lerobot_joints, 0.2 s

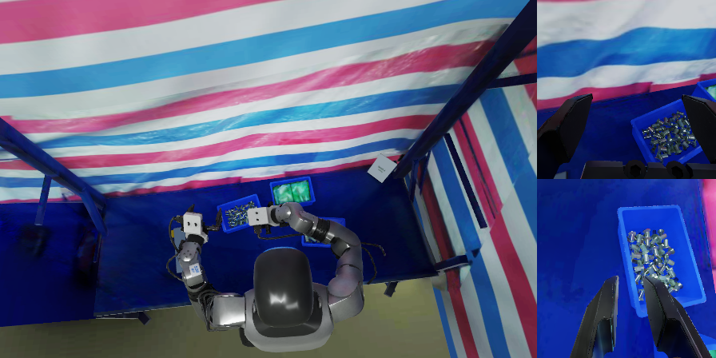R joints -61 -23 48 -6 13 48 46, 266 68 100, 6 67 -74, 99 6 14, 21. L joints -11 24 36 -46 -20 71 -27, 298 212 177, 92 -24 -31, -23 -97 6, 82. Camera -11 32 1153, 37 -2 -93, -8 -100 -1
{"right_j1.pos": -60.5, "right_j2.pos": -23.4, "right_j3.pos": 48.0, "right_j4.pos": -6.0, "right_j5.pos": 12.9, "right_j6.pos": 48.0, "right_j7.pos": 45.9, "right_grip.pos": 26, "left_j1.pos": -11.3, "left_j2.pos": 24.4, "left_j3.pos": 35.6, "left_j4.pos": -46.1, "left_j5.pos": -20.5, "left_j6.pos": 70.8, "left_j7.pos": -27.1, "left_grip.pos": 100}

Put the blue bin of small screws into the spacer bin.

{"right_j1.pos": -64.9, "right_j2.pos": -19.5, "right_j3.pos": 50.9, "right_j4.pos": 1.6, "right_j5.pos": 11.8, "right_j6.pos": 44.2, "right_j7.pos": 48.7, "right_grip.pos": 24, "left_j1.pos": -11.3, "left_j2.pos": 24.4, "left_j3.pos": 35.6, "left_j4.pos": -46.1, "left_j5.pos": -20.5, "left_j6.pos": 70.8, "left_j7.pos": -27.1, "left_grip.pos": 100}
